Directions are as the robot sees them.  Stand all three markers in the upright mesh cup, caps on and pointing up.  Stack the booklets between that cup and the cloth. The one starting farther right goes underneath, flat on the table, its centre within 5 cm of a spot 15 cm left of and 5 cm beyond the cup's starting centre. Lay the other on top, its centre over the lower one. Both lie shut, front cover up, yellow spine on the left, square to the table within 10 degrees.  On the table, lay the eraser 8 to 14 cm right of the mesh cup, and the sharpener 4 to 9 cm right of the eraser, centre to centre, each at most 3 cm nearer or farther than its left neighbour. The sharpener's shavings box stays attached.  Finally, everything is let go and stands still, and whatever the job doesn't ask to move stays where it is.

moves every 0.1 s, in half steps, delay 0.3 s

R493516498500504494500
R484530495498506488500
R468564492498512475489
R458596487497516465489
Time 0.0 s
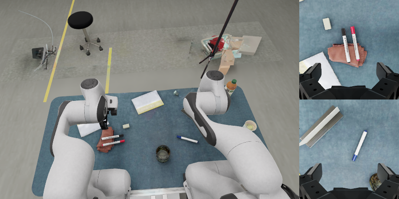C559 R561727361501600498507498400085e567639245 L434727351499600496509496400085e444639235

R451626485495520455480
R448642484494522451490
R447648486491524450482
R446648489491524450490
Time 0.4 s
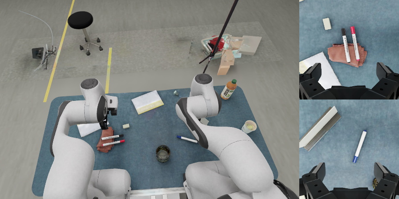C559 R555735359514599498500498400074e564637249 L434727351499600496509496400085e444639235

R445648493490524453482
R440646497489524455491
R439636502489524462485
R437630502488524466493
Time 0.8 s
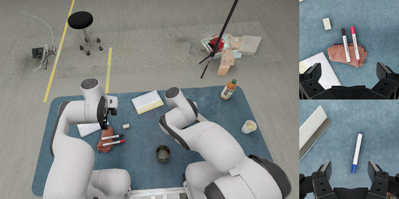C559 R547755355540592494487499401056e558634265 L434727351499600496509496400085e444639235

R456616500488522472490
R470604500488518477500
R489586498490514482495
R503568497493508486500
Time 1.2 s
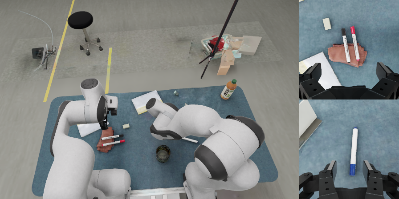C559 R539772354556582489477502403041e554633293 L434727351499600496509496400085e444639235

R512548498497504491500
R516532499497502492500
R513518500500500494500
R508510504
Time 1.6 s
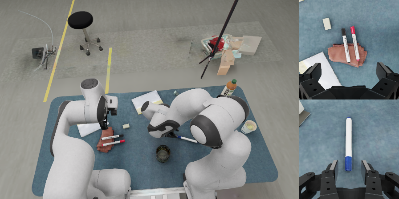C559 R538783353560578482471499404036e554639313 L434727351499600496509496400085e444639235

R503508503
R503508501
R503508501
R503508503
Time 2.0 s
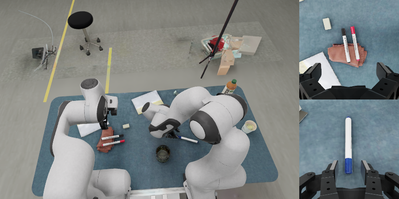C559 R539785353560578481471499404036e554640316 L434727351499600496509496400085e444639235

R503508501
R502506499
R500504500
hold
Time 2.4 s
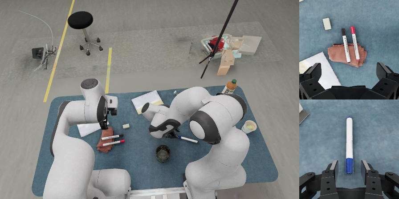C559 R539785353561577482472501404036e554640316 L434727351499600496509496400085e444639235

hold
hold
hold
hold
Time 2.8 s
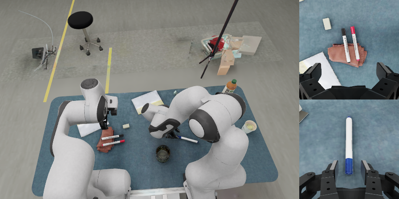C559 R539786353562577482471500404036e554641317 L434727351499600496509496400085e444639235

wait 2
R515512495
R526526491
R536536488
R536544481
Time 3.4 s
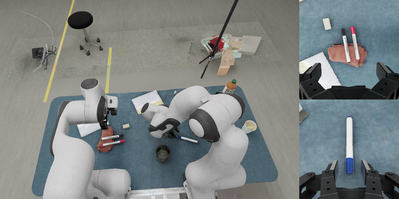C559 R539786353562577482471500404036e554641318 L434727351499600496509496400085e444639235

R527542480
R521536482
R514528485
R511522488
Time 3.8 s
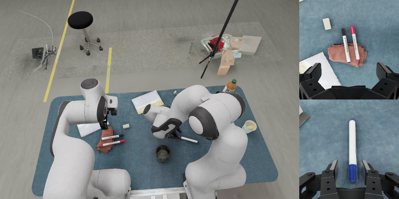C559 R545790353564575482472501404036e555642320 L434727351499600496509496400085e444639235

R507516489500502506500
R503512490500502506500
R501510491502500506500
R501508491502500506500
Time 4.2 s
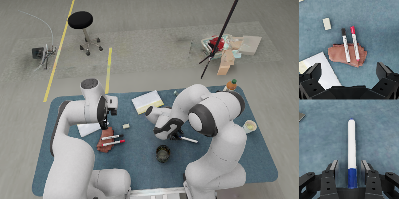C559 R546792352564575481471500404036e555644323 L434727351499600496509496400085e444639235

R501508491502500506500
R501508489
R501506491
R504502494
R504498499501500502464
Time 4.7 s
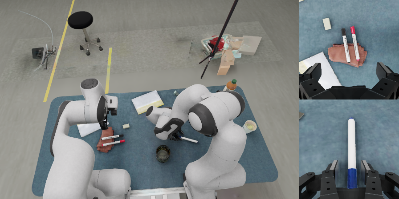C559 R546793351563576481471500404036e555644323 L434727351499600496509496400085e444639235

R503496503501500502464
R503494503500500500464
R501494504500500500479
R500494500500500500485
